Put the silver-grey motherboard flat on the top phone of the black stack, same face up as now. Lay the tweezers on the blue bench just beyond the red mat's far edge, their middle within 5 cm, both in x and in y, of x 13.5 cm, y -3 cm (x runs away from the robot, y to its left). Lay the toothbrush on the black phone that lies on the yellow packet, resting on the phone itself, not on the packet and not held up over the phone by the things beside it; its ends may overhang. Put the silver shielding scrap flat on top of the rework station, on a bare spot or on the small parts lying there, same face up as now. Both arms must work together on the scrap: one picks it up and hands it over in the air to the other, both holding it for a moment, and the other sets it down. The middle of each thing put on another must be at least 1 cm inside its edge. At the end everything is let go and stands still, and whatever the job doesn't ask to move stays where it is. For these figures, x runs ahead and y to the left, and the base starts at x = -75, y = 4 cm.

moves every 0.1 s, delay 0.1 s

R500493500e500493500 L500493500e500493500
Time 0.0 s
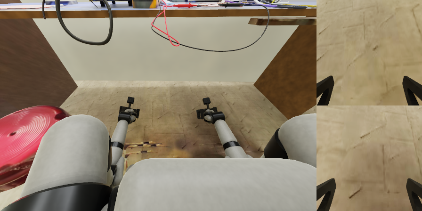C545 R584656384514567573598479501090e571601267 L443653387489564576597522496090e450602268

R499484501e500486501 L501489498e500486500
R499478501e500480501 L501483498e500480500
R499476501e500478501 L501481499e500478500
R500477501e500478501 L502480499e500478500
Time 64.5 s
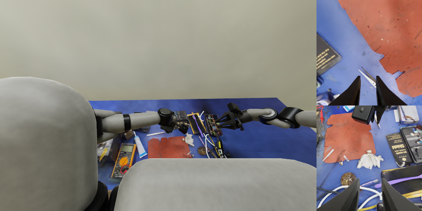C545 R576617331422562507508499600028e616525265 L517649340501600501449501414020e446566296

L520499496500520501500
L521499496500520501500
L521498497500521501500
L520499497500521501500
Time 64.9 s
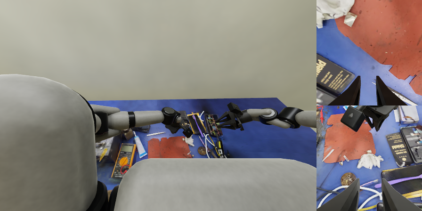C545 R576617331422562507508499600028e616525265 L525649339502600501428502430020e450565299

L520499496500520501500
L520499496500520501500
L520499496500521501500
L519500497500521501500
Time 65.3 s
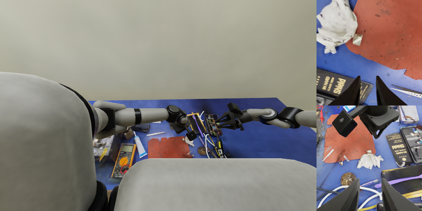C545 R576617331422562507508499600028e616525265 L533649337502600501412502452020e455564302

L517501497500519501500
L511500498500512500500
L506504498500506500500
L503509499500503500500
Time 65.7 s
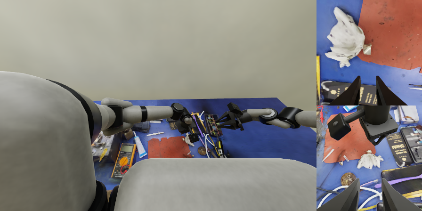C545 R576617331422562507508499600028e616525265 L538649337501600500404501471020e461563304

L501511499
L503509496499503500500
L503508496499503500500
L503508497
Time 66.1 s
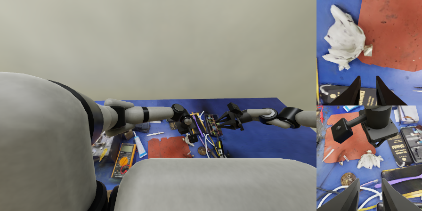C545 R576617331422562507508499600028e616525265 L538652338501600500404501472020e462564304

L502509497
L502506497
L501503497
L501501497
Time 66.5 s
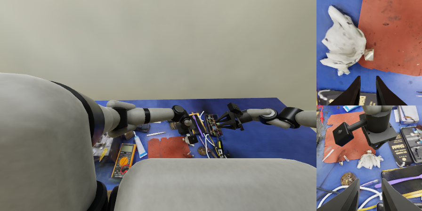C545 R576617331422562507508499600028e616525265 L539654337501600500404501472020e464565304

L501501497
L501501497
L501501497
L501501497
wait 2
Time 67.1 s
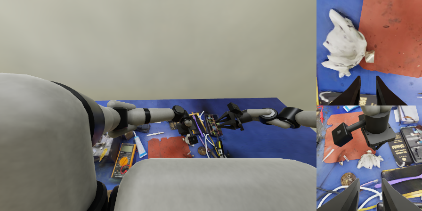C545 R576617331422562507508499600028e616525265 L539655337501600500404501473020e464565303

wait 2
L499504500
L499509499500501500500
L499511497
L500509497
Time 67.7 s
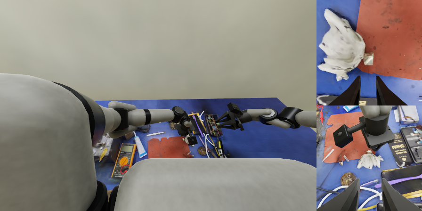C545 R576617331422562507508499600028e616525265 L539657337501600500403501474020e465566303

L501504498
L501503499
L501503498
L501503497
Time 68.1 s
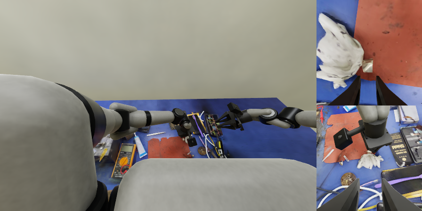C545 R576617331422562507508499600028e616525265 L539660336501600500403501475020e465567303

L501503497
L501501498
L500501498
L501500498
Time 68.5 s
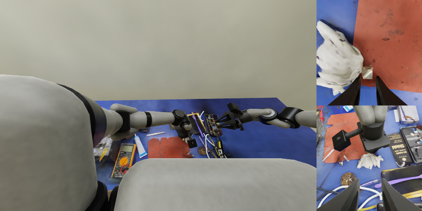C545 R576617331422562507508499600028e616525265 L539661334501600500403501475020e466568302

L500500499
hold
hold
hold
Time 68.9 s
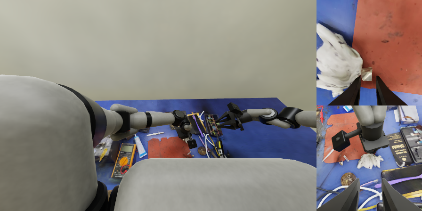C545 R576617331422562507508499600028e616525265 L539661334501600500403501475020e466568302

hold
hold
hold
L501500499500500500488
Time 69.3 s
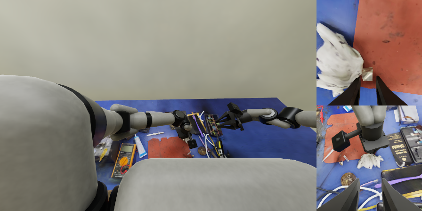C545 R576617331422562507508499600028e616525265 L539661334501600500403501475020e466568302

L500500499500500500488
L500500500500500500494
hold
hold
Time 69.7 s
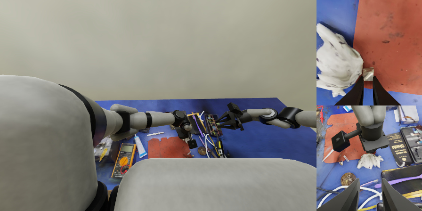C545 R576617331422562507508499600028e616525265 L539661334501600500403501475011e465568302

hold
L495489498
L490477497
L483470499498495499500
L477470504497490499500
L475476503494485498500
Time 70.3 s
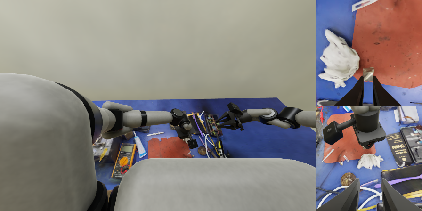C545 R576617331422562507508499600028e616525265 L537654331504600498404503472011e459565302

L476479503492483496500
L477481503492482496500
L477482501492482496500
L480482500491483495500
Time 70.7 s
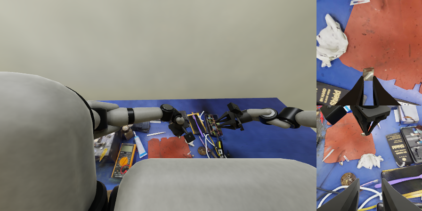C545 R576617331422562507508499600028e616525265 L529646330511599488413504451011e448562299

L480482500491483494500
R485497499500500501500 L481485500492484495500
R470494498500499502500 L483486500493485496500
R466493496 L487488501494488497500
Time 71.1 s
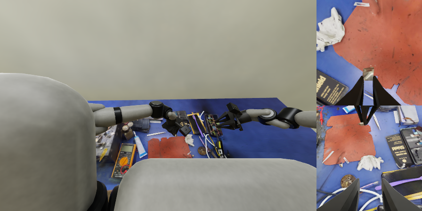C545 R573616330421561507509499600028e616525265 L523640329522595480426503433011e439559295

R468491500501498501500 L487487501495488496500
R466492499501498501500 L486486501495487495500
R466493498500498502500 L486487501496488496500
R465492498500497502500 L484488501497488495500
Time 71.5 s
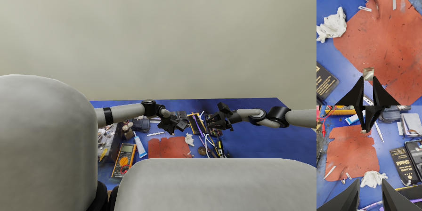C545 R560614329419559506508500600028e616524265 L518636328531592477439502421011e433557291

R465492499 L485486499497488493500
R466492498501498502500 L484487500498488494500
R465492497501497502500 L483488501498488495500
R466493498 L484486500498488493500
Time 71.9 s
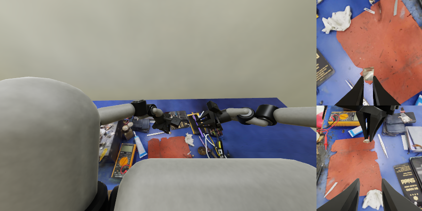C545 R547611328418557505506500600028e615524267 L513631328543588480452503412011e426554286

R465492497501498501500 L484487501498488494500
R465491498502498502500 L483488500498488494500
R465493497501498502500 L485486499498488493500
R466493496500497502500 L484486501498489494500
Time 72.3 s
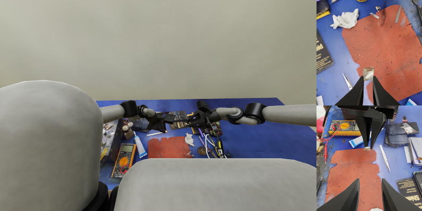C545 R534609327416555504505500600028e614525270 L508627327554583485468504405011e419550279

R465493497501497502500 L484486500498489494500
R464495498e496512512 L486485500498488492500
R465494497500498502500e496513512 L486486500498490493500
R468499498 L484487500498489494500
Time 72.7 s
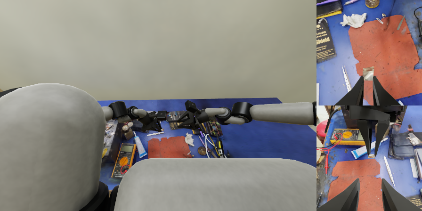C545 R520607325415553501502500600028e612528274 L502623326563577491484502401011e415545273

R474506501 L486485500499489493500
R476506502 L487485500499490493500
R485503502 L491490502500494496500
R490504504 L497493502
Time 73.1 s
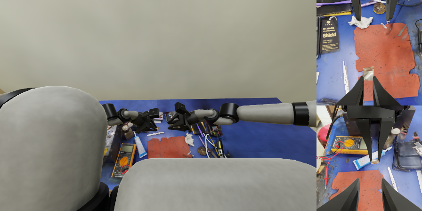C545 R510609324414551499500501600028e610533279 L497619325570572499498500400011e412539268

R492506504 L502494503
R491506504 L503494503
R492505504 L502495503
R494505505 L502495503
